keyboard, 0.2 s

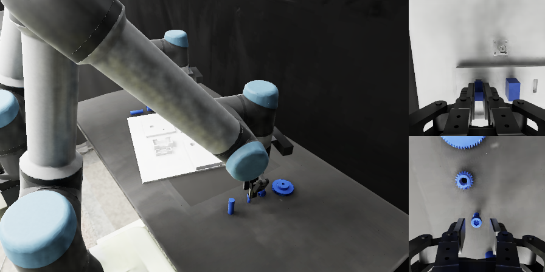R 124 604 616, 0 100 0, 31 0 -95, 27. L -91 618 1043, 0 100 0, 30 0 -95, 9. Camera 660, 0 57 82, 100 0 0

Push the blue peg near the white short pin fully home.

R> x1 L> d1 f2 x9
